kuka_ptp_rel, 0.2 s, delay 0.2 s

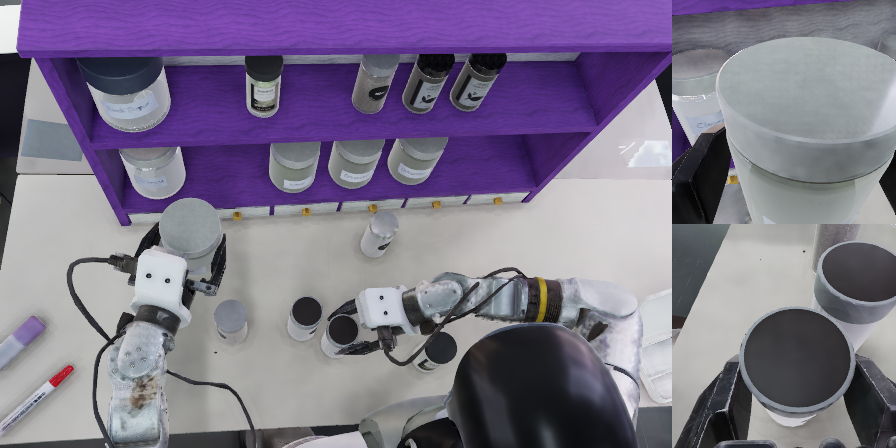R joints -58 -46 73 -22 48 22 21, 180 68 63, -10 80 -59, 99 11 0, 43. L joints 21 58 31 -25 -61 19 -19, 292 255 190, 93 -33 -16, -33 -94 -1, 70. Camera 13 201 859, 38 -17 -91, -12 -98 13

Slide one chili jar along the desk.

R: PTP_REL {A1 0.09, A2 -1.06, A3 -0.72, A4 -0.26, A5 0.69, A6 -0.05, A7 -0.57}
R: GRIP(0.0)
L: PTP_REL {A1 -10.27, A2 -2.93, A3 -9.83, A4 3.17, A5 3.52, A6 1.27, A7 8.05}
L: GRIP(28.5)
